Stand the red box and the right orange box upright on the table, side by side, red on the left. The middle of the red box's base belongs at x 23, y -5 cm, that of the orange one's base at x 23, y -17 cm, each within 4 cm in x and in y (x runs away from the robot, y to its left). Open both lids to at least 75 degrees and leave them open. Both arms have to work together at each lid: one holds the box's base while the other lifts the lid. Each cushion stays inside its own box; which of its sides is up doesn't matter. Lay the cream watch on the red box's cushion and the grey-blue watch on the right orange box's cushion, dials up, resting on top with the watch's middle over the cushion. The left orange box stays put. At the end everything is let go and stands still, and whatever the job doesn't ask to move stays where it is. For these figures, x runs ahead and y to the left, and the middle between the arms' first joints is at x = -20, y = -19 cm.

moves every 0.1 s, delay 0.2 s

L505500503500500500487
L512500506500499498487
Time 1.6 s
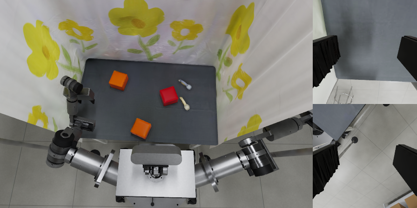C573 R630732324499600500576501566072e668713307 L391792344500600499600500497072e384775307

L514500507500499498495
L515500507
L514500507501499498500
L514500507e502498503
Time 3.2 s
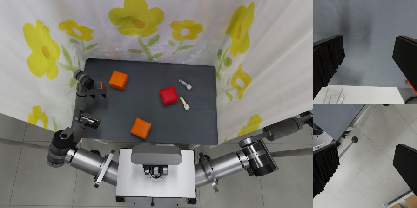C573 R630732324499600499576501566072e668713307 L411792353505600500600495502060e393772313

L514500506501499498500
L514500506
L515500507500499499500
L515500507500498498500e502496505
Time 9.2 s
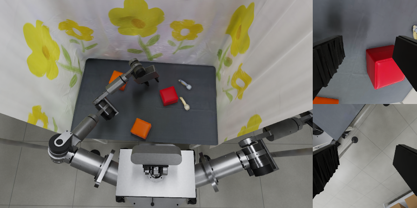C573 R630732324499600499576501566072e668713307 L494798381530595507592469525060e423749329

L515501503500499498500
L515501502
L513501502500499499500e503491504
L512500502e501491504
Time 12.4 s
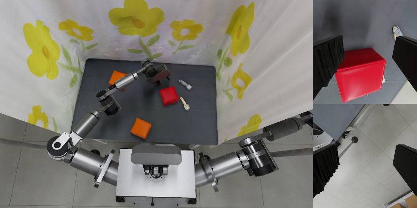C573 R630732324499600499576501566072e668713307 L513801384535593509588464529060e432736332

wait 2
L501506499
L502512498
L502513497
L501513497
L501513497
L501512497
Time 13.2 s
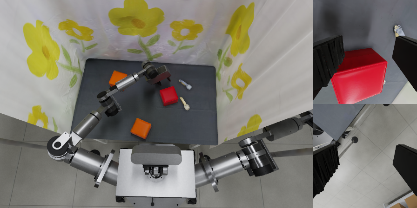C573 R630732324499600499576501566072e668713307 L514805384536593509588463530060e433738331

L501512496
L501513496e497502500
L501513496e497502500
L501513496
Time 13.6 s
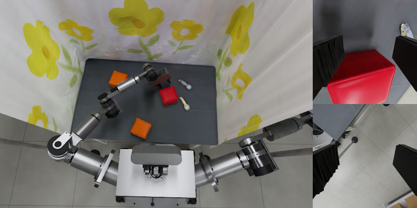C573 R630732324499600499576501566072e668713307 L515810382536593509588463529060e433740329

L502514496
L501510497
L502506493
L504505489
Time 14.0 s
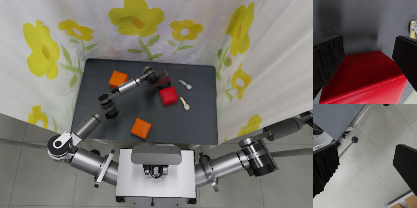C573 R630732324499600499576501566072e668713307 L515815381536593509588463530060e433741329

L503505491
L504503490500502499500e494500502
L505501488e493499503
L504500487500503501500
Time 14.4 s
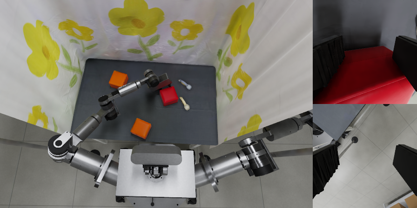C573 R630732324499600499576501566072e668713307 L517818377537593509588463528060e432744328

L505500487500503500500
L505500490500502500500
L504500490500502500500
L505499488500502500500
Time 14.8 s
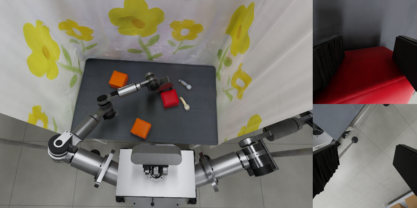C573 R630732324499600499576501566072e668713307 L519818372537593508589462525060e431744328

L505500487500503500500
L505500487
L505501486500502500500e497497503
L503501492e498494504
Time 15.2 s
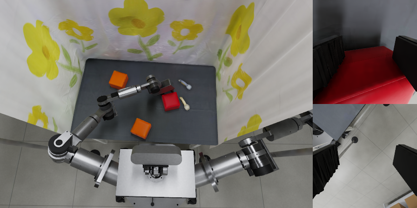C573 R630732324499600499576501566072e668713307 L521818367537593507590462522060e430745328

L501499494500502500500
L504499488500503500500
L505500486
L504500487500502500500
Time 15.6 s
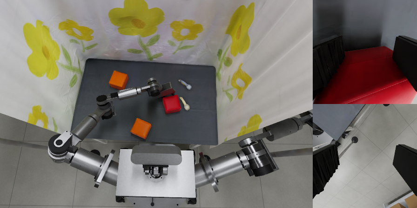C573 R630732324499600499576501566072e668713307 L522818362537593505591462519060e429745328

L504500486500503500500
L503500492
L503500491500502500500e499495503
L503500488e499495503
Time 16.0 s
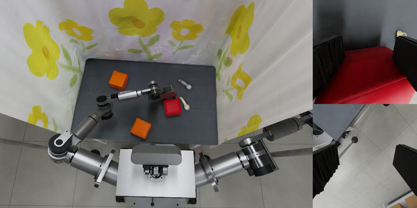C573 R630732324499600499576501566072e668713307 L524818357538593504591462516060e429745328

L502500488500502501500
L504500486500503500500
L504500487500503500500
L502500491
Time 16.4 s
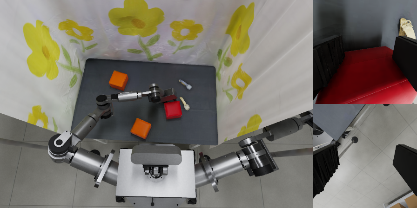C573 R630732324499600499576501566072e668713307 L525818352537593503592463514060e429745329

L502499491500501500500
L503500488500502500500
L503500486500503500500e499496503
L503500486e499495503
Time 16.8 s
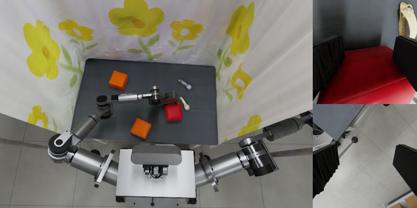C573 R630732324499600499576501566072e668713307 L526818348537593502592463511060e429745328

L502500488500502500500
L502500491
L502500491500502500500
L502499488
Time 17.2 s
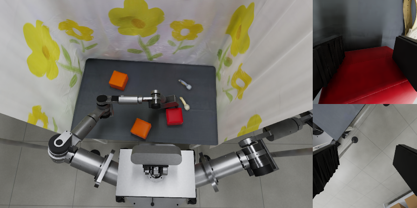C573 R630732324499600499576501566072e668713307 L527818341537593500592463508060e429745328

L502500487500502500500
L503500486500503500500
L503500486500503500500e501495502
L502500491e500494503
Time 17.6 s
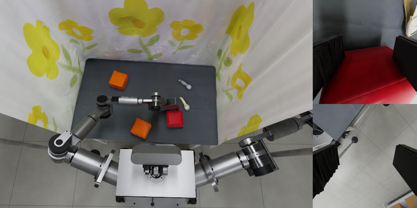C573 R630732324499600499576501566072e668713307 L528818337538593499593463505060e429745328

L500500493500502500500
L501500488
L502500486500502500500
L502500486500503500500
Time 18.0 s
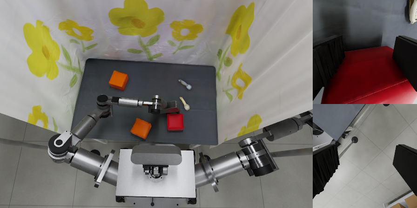C573 R630732324499600499576501566072e668713307 L529818332538593498593463502060e430744328

L502500486
L501500491500501500500e501495502
L500500491500502500500e501494503
L500500488500503501500
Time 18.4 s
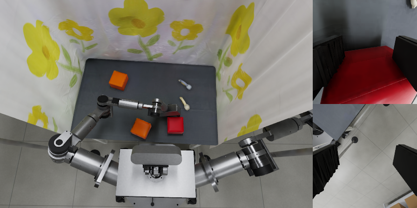C573 R630732324499600499576501566072e668713307 L529818326538593497593462499060e430744328

L501499486
L501500486500502500500
L501500486500503500500
L501500491
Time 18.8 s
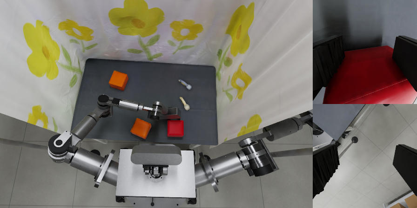C573 R630732324499600499576501566072e668713307 L529818321537593495593463497060e431743328

L496499501501502499500
L491498507502504499500
L489498509503505500500e490492509
L490497510503504499500e490491509
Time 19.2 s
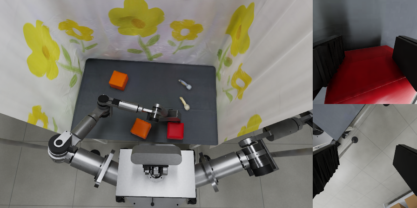C573 R630732324499600499576501566072e668713307 L529818319538593495592462492060e430743329

L490498510503504499500
L490498509502504500500
L489498509502504500500
L492498508502503499500
